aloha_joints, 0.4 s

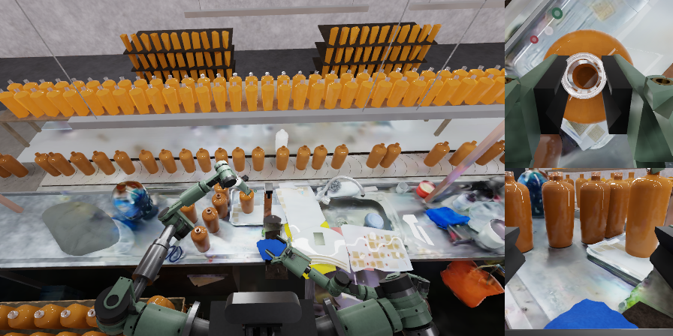R joints 107 -63 -140 -119 -36 25 70, 347 -60 144, 64 77 -4, 77 -64 0, 75. L joints 13 89 -46 -66 -54 92 -16, 617 59 203, 24 -27 -93, -74 -68 0, 21. Camera -86 8 1276, 62 1 -78, -1 -100 -2
[0.228, 1.553, -0.795, -1.150, -0.938, 1.611, -0.285, 0.27, 1.860, -1.104, -2.447, -2.076, -0.630, 0.431, 1.217, 1.00]

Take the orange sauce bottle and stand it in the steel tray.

[0.243, 1.548, -0.794, -1.162, -0.932, 1.598, -0.278, 0.00, 1.860, -1.104, -2.447, -2.076, -0.630, 0.431, 1.217, 0.99]
